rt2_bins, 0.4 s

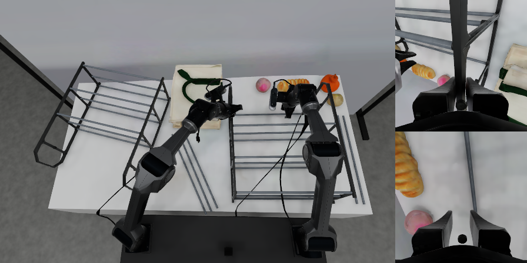R 552 -292 96, 29 6 -96, -95 15 -28, 25. L 477 -53 179, 35 -45 -82, 1 88 -48, 13. Camera 18 7 1084, 38 8 -92, 2 -100 -8

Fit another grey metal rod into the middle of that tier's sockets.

0 102 69 194 144 123 67 191 128 128 128 128 128 128 255
